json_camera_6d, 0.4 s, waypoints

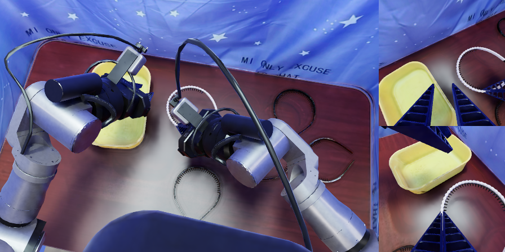R -25 0 818, -59 -19 78, 59 -77 26, 3. L -104 -85 782, 40 -28 87, 80 57 -19, 33. Camera 878, 0 -32 -95
{"right": {"position": [-0.025, 0.000, 0.818], "rotation": [-0.552, -0.614, -0.563, 0.586, -0.767, 0.262], "gripper": 0.003}, "left": {"position": [-0.104, -0.085, 0.782], "rotation": [0.447, -0.772, -0.452, 0.798, 0.572, -0.188], "gripper": 0.033}}

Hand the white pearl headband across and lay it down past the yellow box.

{"right": {"position": [-0.029, 0.000, 0.814], "rotation": [-0.634, -0.478, -0.607, 0.384, -0.877, 0.290], "gripper": 0.000}, "left": {"position": [-0.097, -0.084, 0.790], "rotation": [0.523, -0.747, -0.410, 0.742, 0.636, -0.211], "gripper": 0.032}}
